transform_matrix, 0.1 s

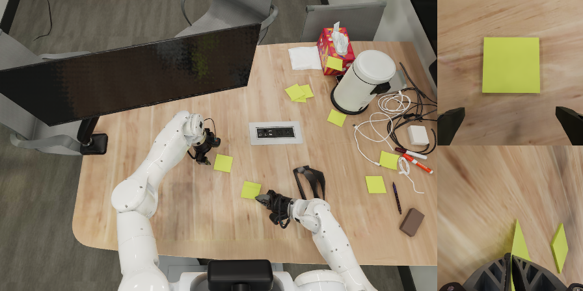R 347 -133 34, 37 72 -59, 43 43 79, 1. L 521 70 78, -7 -31 -95, -98 21 0, 79. Camera 67 49 1164, 42 -1 -91, 0 -100 1
right matrix: -0.820 0.435 0.371 0.347 0.551 0.429 0.715 -0.133 0.152 0.792 -0.592 0.034; gripper: 0.001
left matrix: -0.201 -0.977 -0.068 0.521 -0.926 0.212 -0.313 0.070 0.320 0.000 -0.947 0.078; gripper: 0.079

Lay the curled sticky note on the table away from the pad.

right matrix: -0.818 0.442 0.368 0.346 0.554 0.436 0.710 -0.134 0.153 0.784 -0.601 0.030; gripper: 0.000
left matrix: -0.207 -0.976 -0.066 0.521 -0.923 0.217 -0.318 0.068 0.325 -0.004 -0.946 0.080; gripper: 0.080
